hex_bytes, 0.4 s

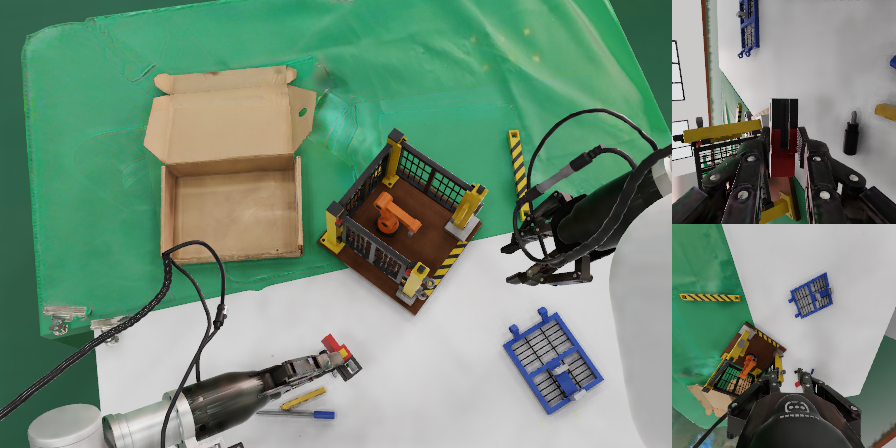R 241 751 205, -48 87 -12, 5 -11 -99, 38. L -11 895 87, 79 50 34, -44 86 -26, 23. Camera 988, 0 94 33, 100 0 0

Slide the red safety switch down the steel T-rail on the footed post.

800800800800800800AC87E85B08DF8938C0B74FFF
